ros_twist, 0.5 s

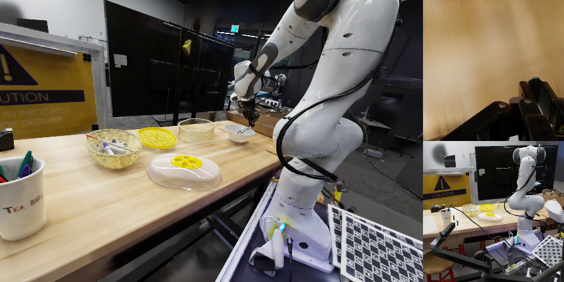R 293 -457 98, -25 -39 -89, -85 53 1, 14. Camera 47 514 334, 42 -83 -36, -85 -50 16

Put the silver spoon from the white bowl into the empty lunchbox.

twist: {linear: {x: 0.045, y: 0.080, z: 0.093}, angular: {x: 0.30, y: -0.26, z: -0.55}}
gripper: {position: 0.000}
